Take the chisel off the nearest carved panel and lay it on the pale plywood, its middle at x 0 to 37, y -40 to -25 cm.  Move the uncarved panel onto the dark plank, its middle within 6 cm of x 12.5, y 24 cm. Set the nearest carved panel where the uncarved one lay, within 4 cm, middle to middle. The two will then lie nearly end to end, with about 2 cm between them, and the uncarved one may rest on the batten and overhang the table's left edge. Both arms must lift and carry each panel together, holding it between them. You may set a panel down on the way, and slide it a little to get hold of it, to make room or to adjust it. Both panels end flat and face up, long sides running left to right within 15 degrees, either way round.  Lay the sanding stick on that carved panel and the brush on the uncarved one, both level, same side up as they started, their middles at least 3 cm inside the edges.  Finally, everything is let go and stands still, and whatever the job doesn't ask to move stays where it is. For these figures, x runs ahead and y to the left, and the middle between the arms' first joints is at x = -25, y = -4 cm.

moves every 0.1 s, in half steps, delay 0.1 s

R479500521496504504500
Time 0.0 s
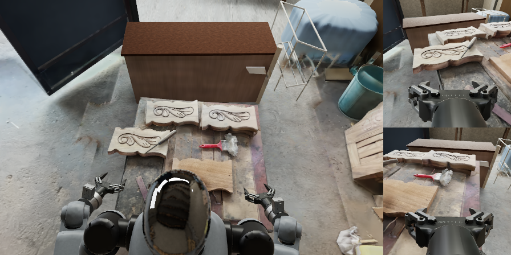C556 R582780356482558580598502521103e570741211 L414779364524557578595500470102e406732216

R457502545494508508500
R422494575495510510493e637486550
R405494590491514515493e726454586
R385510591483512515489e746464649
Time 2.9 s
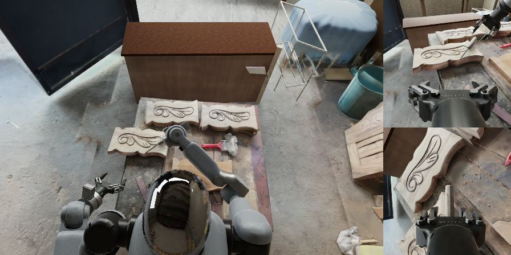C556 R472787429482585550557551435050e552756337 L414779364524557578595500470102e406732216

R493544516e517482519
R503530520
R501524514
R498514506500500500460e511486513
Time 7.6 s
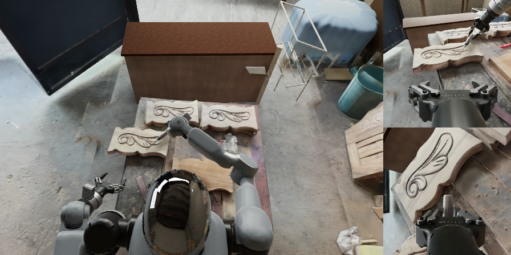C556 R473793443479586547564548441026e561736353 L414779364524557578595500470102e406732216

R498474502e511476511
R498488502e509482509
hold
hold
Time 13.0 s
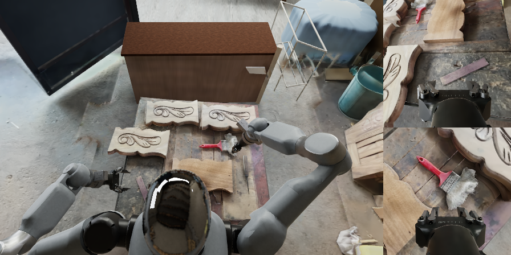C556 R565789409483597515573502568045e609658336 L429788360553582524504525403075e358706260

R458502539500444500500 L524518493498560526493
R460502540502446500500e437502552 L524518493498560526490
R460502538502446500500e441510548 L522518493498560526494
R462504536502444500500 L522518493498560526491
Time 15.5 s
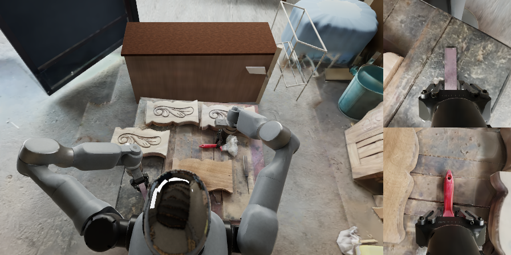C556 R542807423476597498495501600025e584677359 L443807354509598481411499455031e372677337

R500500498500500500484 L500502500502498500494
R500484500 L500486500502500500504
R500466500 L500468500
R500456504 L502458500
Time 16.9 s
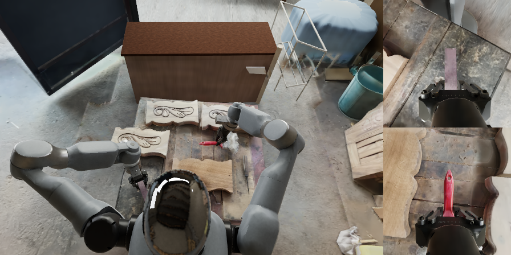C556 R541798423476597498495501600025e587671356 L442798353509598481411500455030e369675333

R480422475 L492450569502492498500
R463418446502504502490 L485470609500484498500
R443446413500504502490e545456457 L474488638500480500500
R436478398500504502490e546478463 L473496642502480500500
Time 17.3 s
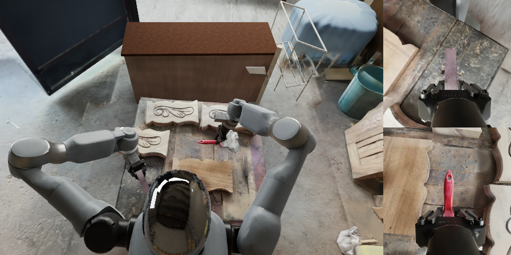C556 R537785416476597500498500600025e591662351 L441790367512597480414500449030e371672334

R427496384498502502490 L470502640502480502500
R429496384498502502490 L472502640500480500500
R429496388500504502490 L472500640500482500500
R433496388 L467500644502480502500
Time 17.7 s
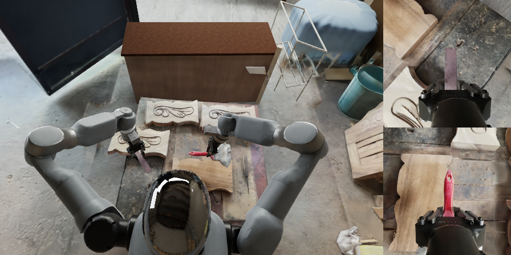C556 R524783395476597501503500600025e597659346 L437790393515597481421500439030e380673344

R440520399498502502490 L471500644502480500500
R449546415 L470500640502480500500
R473566448e468516530 L472520606502484500500
R489568477e458510533 L478540573502488500500
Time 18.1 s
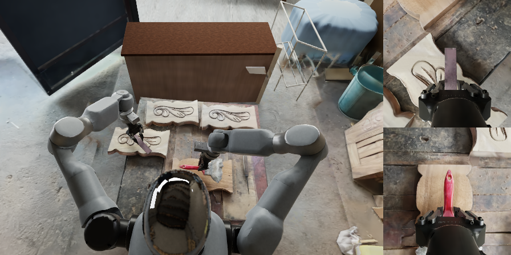C556 R513789377475597501506500600025e598662347 L433791419518597483428501430030e392678355

R506552502 L486544533500494502500
R504534502 L497530514e521512515
R500516502500500498522e479492509 L500514506500500500516
R502506502500500498522e480486505 L498504502500500500516
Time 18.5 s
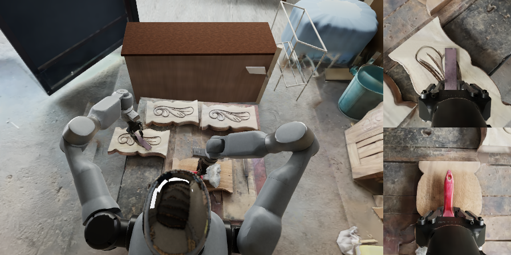C556 R513798375475597500505501600026e593663351 L431798426518597483431500428032e398683360

R502500506502500500519 L498500504500498500512
R502500504502502500506
hold
hold
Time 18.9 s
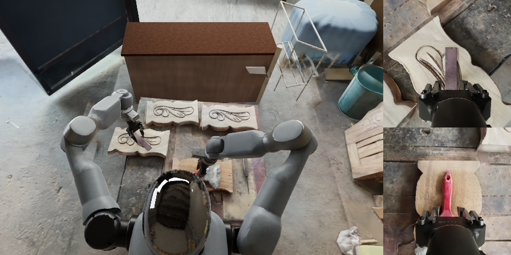C556 R513799376475597501506500600045e591662351 L430798426518597483431500428045e398683360

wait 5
R510472499 L504474500
R516442499 L506450500
R540422492500508500500e527428446 L539454484508510502500
R561420478498514502500e540420425 L570476460512518501500
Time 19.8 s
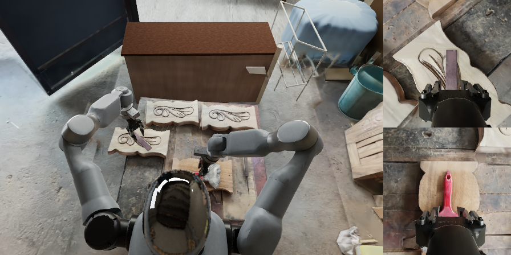C556 R516791375476597501507501600045e595657346 L432792426517597485431501428045e397680359

R580448465496538500500 L598492432510524501500
R586478459494562500500 L600498428512524501500
R593496440492566502505 L604500428512524501505
R600498436492566502505e585502389 L604502426510524503505
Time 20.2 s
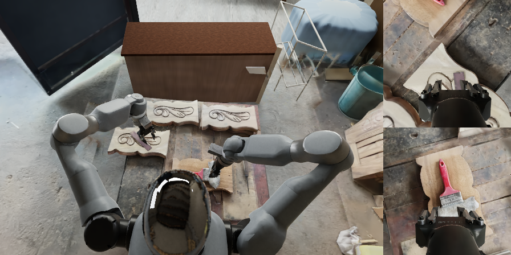C556 R532782369476597506539503592045e608649330 L449790416514599492422506438046e395672357

R602500434490566503506e575500379 L604500428510524503506
R602500438492566502500 L604498430512524501500
R579518451494558502500 L596500436512522501500
R556534463494548504500e523510447 L590502438510520501500
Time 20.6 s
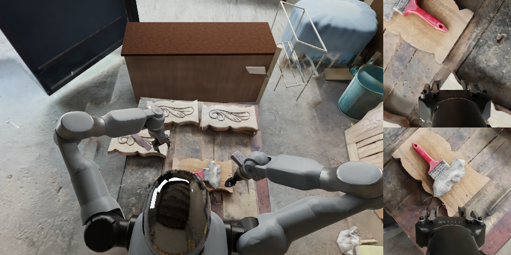C556 R553783357480597512577508563050e624652308 L470790403511599500413509451052e400668358

R527548480496526502500e493492512 L565508456508516502500
R512556493498506498500 L544516469504512502500
R502538496 L519514485
R502512500e491496519 L508504494
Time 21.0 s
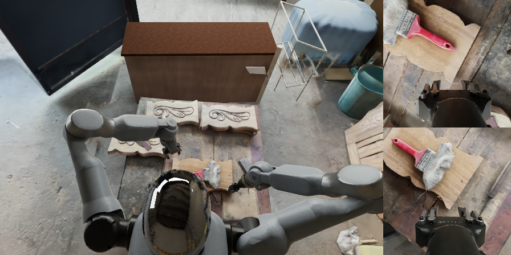C556 R558792353480597513586511549050e625654306 L482792396509600503409510460052e406667361

R500500506e491490509
hold
hold
hold
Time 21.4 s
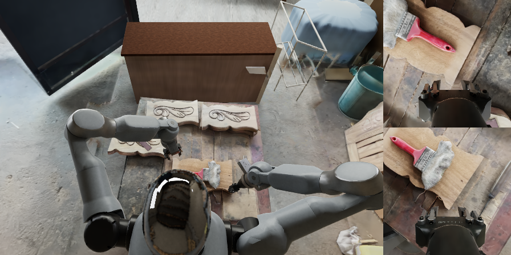C556 R558793354481597513586511550050e624654309 L482792395509600503409510460052e407668362

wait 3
R496520502 L502520500
R494538506 L502540500
R494546504e479514555 L500552498
R494546506e477514555 L500550502
R496538502 L502538502
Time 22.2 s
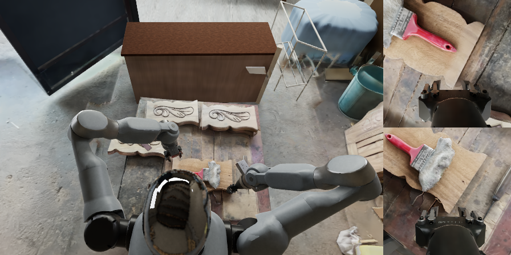C556 R557800355480597513586511549050e622656316 L483799396510599503409511461052e409671363

R496528502 L500530500
R498512502500500500460 L500516502500498500460
R500504502500500500460 L498508500500498500460
R500500502502500500460 L500502500500500500460
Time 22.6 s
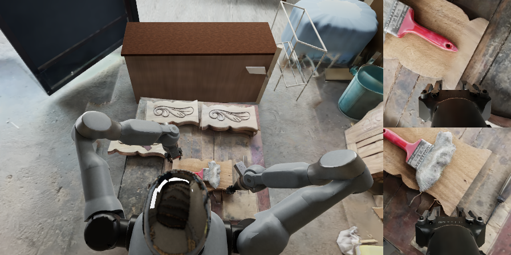C556 R557805355481597512586511549039e620659321 L483804396510599503409510460041e410674364

R498500500502500500464 L500502500500500500461
R498500500500500500464 L500502500500500500461
R498500500500500502464 L500502500500500500461
R494498504 L506502496
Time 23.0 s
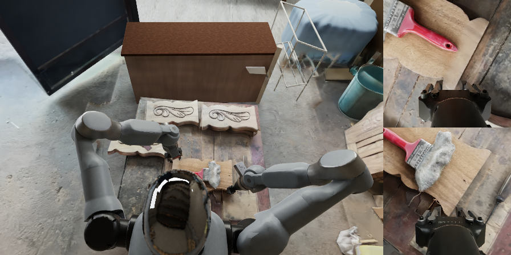C556 R557805355481597513586510549037e620659321 L483804396510599503409510460040e410674364

R490496507502500502490 L511500491500502498490
R487494509502498504490 L515500489498502496490
R485492511504498504490 L519500485498504494490
R485486511 L519494485498504496490
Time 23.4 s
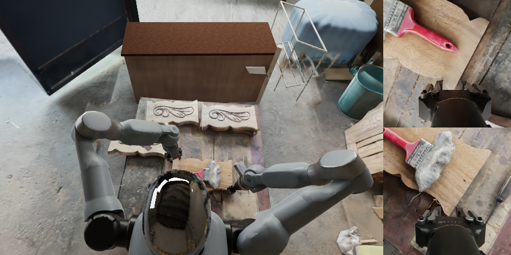C556 R557805355481597512586511550037e620659321 L483804396510599504409511460040e410674364

R485478511 L519488487
R485464511 L519472487
R485456509 L521458487
R487468509 L521468487498502494490
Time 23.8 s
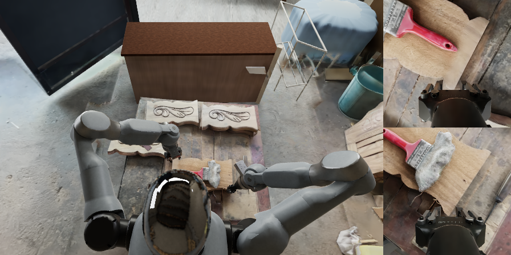C556 R557801355481597513586511550037e621657319 L483802396509599504409510460040e409673364

R487482509e496486496 L521486487498502494490
R486490505e494490502 L523494485496502496490
R486492507 L523492487498504496490
R486492507 L523492489498504496490
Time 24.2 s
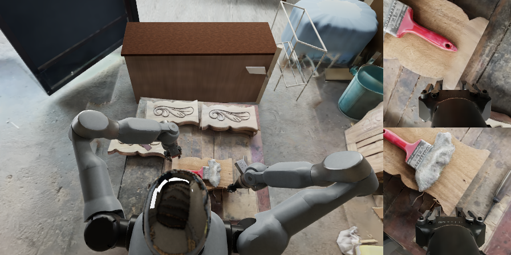C556 R557799355481597513586510550036e620655318 L483800396509599503409510460040e409671363

R485490509 L523492489498504494490
R485490509 L521492489498504494490
R485490509 L521492489
R487490509 L523492491
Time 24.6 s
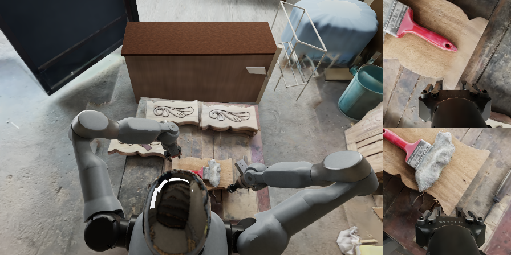C556 R557799355481597513586511550036e620654318 L483800395510599503409510460040e408671363

R487490509 L523492491
R487490509 L523492491
R487492509 L523492491
R487492509 L523492491
R481466509 L517468491
R476442507 L511444491
R444442507 L477440489
R414454503 L445452483500502496490
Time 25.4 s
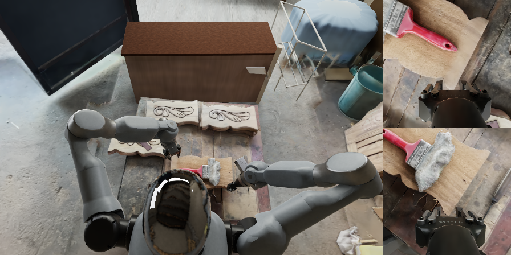C556 R555793355481597513586510549036e619651317 L481794396510599503409511461040e405668361

R392470501502496504490e448480565 L421476479
R388486499502496504490e441494582 L419490479
R388492499504496504490 L416496477498500498490
R388492501504496504490 L417496479
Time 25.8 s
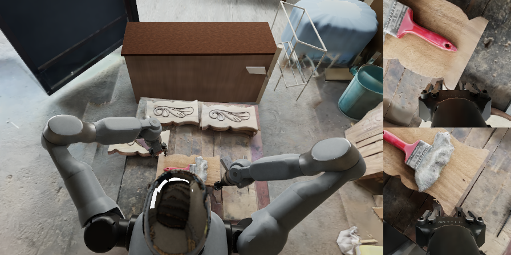C556 R536790354480597513587511549036e609649328 L462790394510599504409511460040e390665351

R386492501502494502490 L417496479
R386492503502494502490 L417496481
R386492505504496504490e438538568 L417494483
R384492505504496504490e444548562 L419496483498500496490
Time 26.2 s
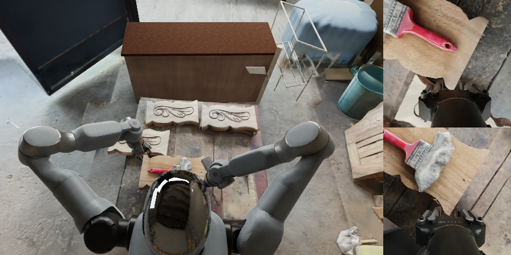C556 R516790353481597512586511550036e594651344 L441790392510599504409511459040e376667338

R384492503504498506490 L417496483
R382492505504498506490 L417496485
R382490507504498504490e439564550 L417494487
R382490509504498504490e451584547 L417496487500498496490
